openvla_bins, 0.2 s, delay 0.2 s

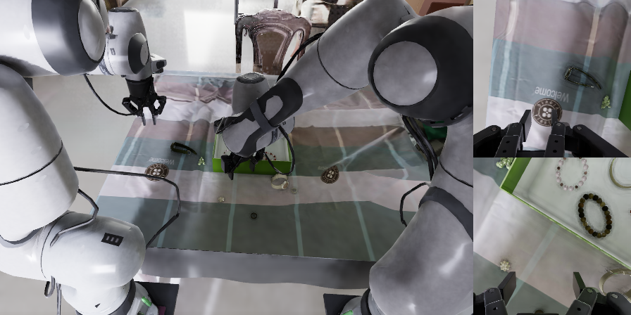R 16 49 953, -5 69 72, 87 -32 36, 74. L -291 -123 977, -2 70 72, 99 -6 9, 30. Camera 800, 2 -70 -72

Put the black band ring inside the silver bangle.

133 146 121 127 146 145 214 128 128 128 128 128 128 87
